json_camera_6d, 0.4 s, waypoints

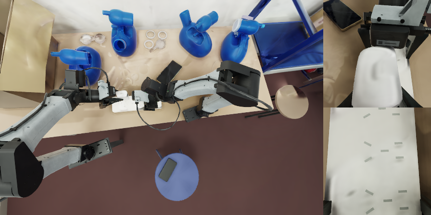R -105 -30 720, -65 20 73, -11 -98 17, 72. L -199 -54 624, 80 -5 60, 20 96 -18, 33. Camera 728, 9 -19 -98
{"right": {"position": [-0.105, -0.030, 0.720], "rotation": [-0.753, -0.036, -0.657, -0.105, -0.979, 0.174], "gripper": 0.072}, "left": {"position": [-0.199, -0.054, 0.624], "rotation": [0.571, -0.264, -0.778, 0.196, 0.963, -0.183], "gripper": 0.033}}

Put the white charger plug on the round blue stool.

{"right": {"position": [-0.109, -0.031, 0.707], "rotation": [-0.734, -0.037, -0.678, -0.114, -0.977, 0.177], "gripper": 0.032}, "left": {"position": [-0.209, 0.015, 0.602], "rotation": [0.645, -0.485, -0.591, 0.362, 0.874, -0.324], "gripper": 0.000}}
